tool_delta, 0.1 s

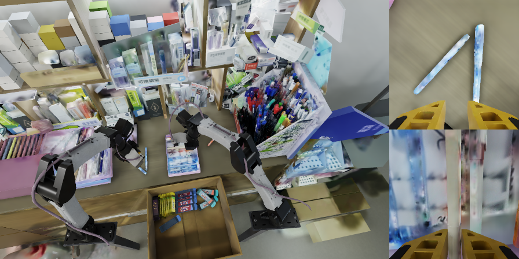R -39 943 518, -21 98 2, -13 -5 99, 10. L -298 913 443, 22 97 7, -62 20 -76, 19. Camera 997, -1 83 55, 100 1 0

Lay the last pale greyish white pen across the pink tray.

R502498501501501499494 L500500500500500500499
